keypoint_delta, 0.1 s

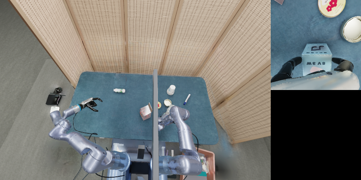R 327 1119 410, 0 100 0, 54 0 84, 70, tips -1 86 130, -10 144 143, -21 78 98, -34 85 78, -49 82 68. L -283 1014 428, 93 29 -25, 17 26 95, 91, tips -11 73 138, -1 151 141, 12 80 93, 28 85 80, 45 83 72. Camera 1208, 1 87 50, 100 -2 0

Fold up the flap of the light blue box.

R516495489481499533462499503 L500500500501501505499499496t500501500i500499500
